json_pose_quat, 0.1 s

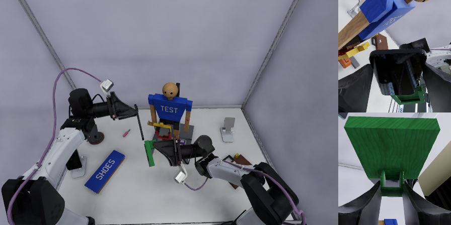R 259 31 292, -17 98 10, -41 -16 90, 30. L 373 121 375, 32 -95 -3, -60 -23 77, 70. Camera -79 -18 836, 69 -1 -72, -2 -100 0
{"right": {"position": [0.259, 0.031, 0.292], "rotation": [0.099, -0.204, 0.639, 0.735], "gripper": 0.030}, "left": {"position": [0.373, 0.121, 0.375], "rotation": [0.607, 0.705, -0.131, 0.341], "gripper": 0.070}}

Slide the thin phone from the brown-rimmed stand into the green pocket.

{"right": {"gripper": 0.000}, "left": {"position": [0.367, 0.116, 0.372], "rotation": [0.613, 0.702, -0.136, 0.336], "gripper": 0.029}}
